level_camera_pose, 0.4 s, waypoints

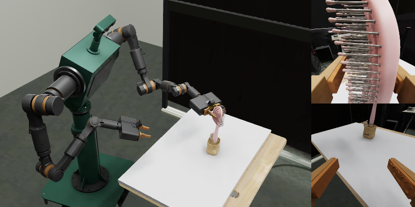R -42 1170 1447, 93 35 13, 14 1 -99, 57. L 309 1053 1437, 50 5 -87, -87 4 -50, 36. Base. Camera 1306, 0 56 83, 100 0 0
R489793612593535513514501401057 L577763609550505413413504450036 B500500500

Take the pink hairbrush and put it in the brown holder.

R489793612593535513514500401058 L580773607551517415414507450000
